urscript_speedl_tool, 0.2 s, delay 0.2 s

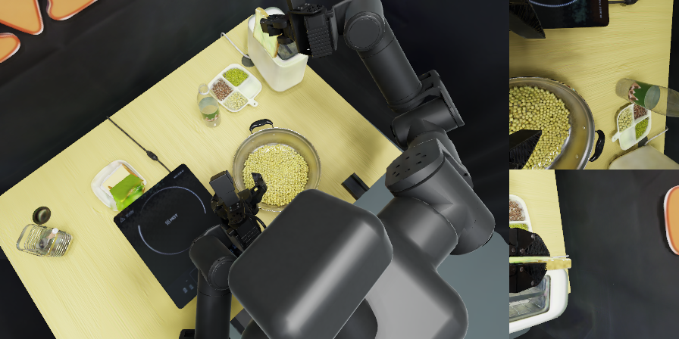R 37 682 631, -43 61 66, 84 1 54, 9. L -54 853 219, -15 73 66, 88 -20 43, 108. Camera 984, 0 96 29, 100 0 0

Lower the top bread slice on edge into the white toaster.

speedl(in_tool([0.000, 0.009, 0.000, -0.02, 0.00, 0.00]), a=5) # right
rq_move(237) # right
speedl(in_tool([-0.012, 0.002, 0.001, 0.04, -0.04, -0.04]), a=5) # left
rq_move(0) # left
